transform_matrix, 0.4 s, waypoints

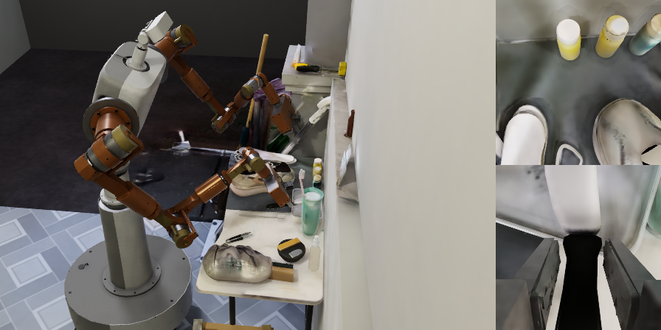R 511 -18 85, 52 18 -84, 32 -95 -1, 20. L 527 284 194, 53 -5 -85, -8 -100 1, 84. Camera 519 -1561 1300, -9 82 -56, 99 10 0
right matrix: 0.795 0.320 0.515 0.511 0.265 -0.947 0.181 -0.018 0.546 -0.007 -0.838 0.085; gripper: 0.020
left matrix: 0.845 -0.084 0.529 0.527 -0.068 -0.996 -0.050 0.284 0.531 0.006 -0.847 0.194; gripper: 0.084

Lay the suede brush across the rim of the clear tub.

right matrix: 0.830 0.121 0.544 0.538 0.101 -0.993 0.067 0.012 0.548 -0.001 -0.836 0.095; gripper: 0.000
left matrix: 0.846 -0.084 0.527 0.525 -0.069 -0.996 -0.049 0.283 0.529 0.005 -0.849 0.192
